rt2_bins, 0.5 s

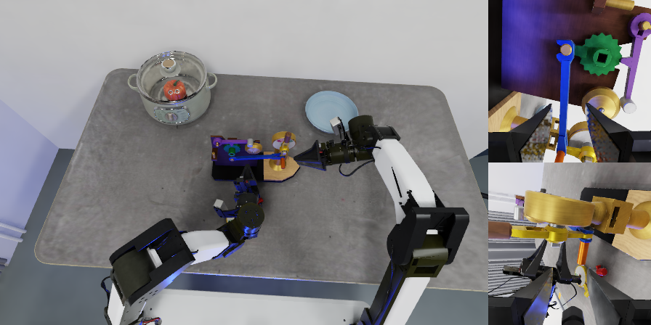R 422 -123 158, -1 90 -43, 17 -43 -89, 33. L 400 17 119, 99 1 -13, 12 21 97, 32. Camera 67 23 820, 46 1 -89, 5 -100 1

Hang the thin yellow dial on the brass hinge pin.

0 120 131 162 121 64 153 0 108 136 124 104 196 127 40
